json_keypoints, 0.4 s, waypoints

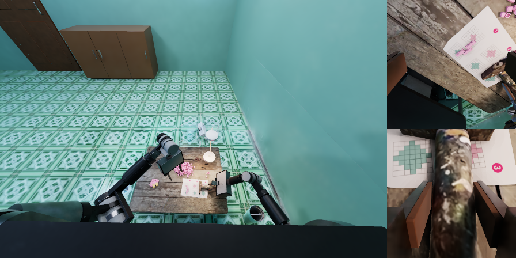R 460 -110 17, 7 61 -79, 99 -11 0, 30. L 488 110 158, -17 -15 -97, 67 -74 0, 74. Base. Camera 133 0 940, 69 0 -73, 1 -100 0
{"right": {"points": [451.3, -183.4, 112.0, 434.6, -107.4, 17.3, 484.5, -113.1, 17.2]}, "left": {"points": [508.3, 128.0, 274.9, 519.4, 75.0, 157.9, 456.3, 144.7, 158.2]}, "base": [0.0, 0.0, 0.000]}

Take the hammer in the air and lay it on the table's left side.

{"right": {"points": [450.7, -183.0, 119.3, 448.9, -108.7, 24.6, 468.8, -111.0, 24.5]}, "left": {"points": [508.3, 128.3, 274.7, 519.5, 75.2, 157.8, 456.5, 145.0, 157.9]}}
